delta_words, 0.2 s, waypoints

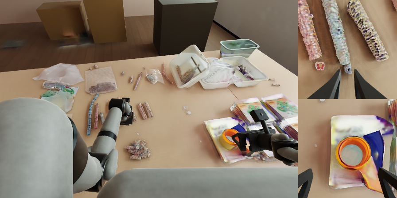R 388 532 308, -11 76 63, 98 -1 18, 89. L -129 687 488, 3 94 35, 100 0 -9, 19. Base. Camera 706, 0 72 70, 100 0 0

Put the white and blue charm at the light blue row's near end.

R left 1 away 1 tipaway 0 L away 1 open 1 B500500500
